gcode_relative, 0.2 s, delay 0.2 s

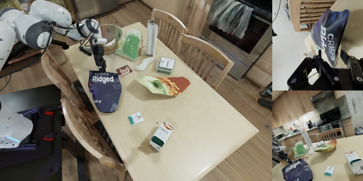R 495 256 111, -3 -86 -50, 31 47 -82, 55. Camera 502 -491 915, 16 55 -82, 96 -28 0

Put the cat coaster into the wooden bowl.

G91 G1 X0.0 Y0.1 Z0.3 A0.0 B0.0 C0.0 S87.5
